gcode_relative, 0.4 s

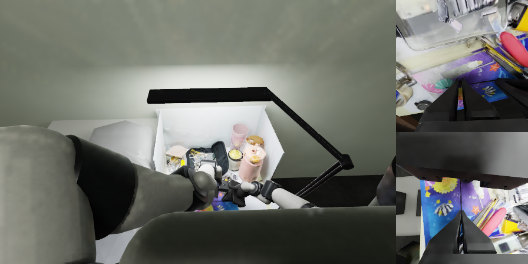R 391 -71 23, 0 59 -81, 100 -6 -4, 2. L 406 9 21, -1 -2 -100, -19 -98 2, 7. Base. Camera 64 58 817, 69 -2 -73, -3 -100 0

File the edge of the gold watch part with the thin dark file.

T1 G91 G1 X-0.4 Y6.7 Z0.2 A0.0 B0.3 C0.3 S0.0
T2 G91 G1 X0.0 Y0.0 Z0.0 A0.0 B0.0 C0.0 S0.0
